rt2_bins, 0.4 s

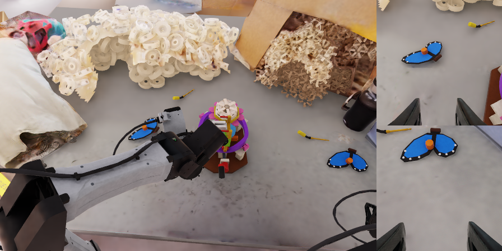R 238 -476 98, 81 -9 -58, -15 -99 -5, 55. L 334 95 182, 74 40 -55, 46 -89 -2, 33. Camera -66 -12 752, 62 8 -78, 13 -99 0

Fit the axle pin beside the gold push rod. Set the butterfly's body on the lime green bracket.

0 107 112 121 128 133 102 109 125 163 119 127 130 149 167
